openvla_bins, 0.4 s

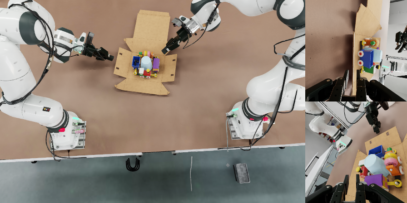R 68 -293 1122, -76 62 21, -14 -47 87, 19. L -263 -276 1225, 88 25 39, 45 -21 -87, 21. Camera 1139, -1 -31 -95

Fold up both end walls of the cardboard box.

148 136 135 88 158 157 57 128 128 128 128 128 128 58
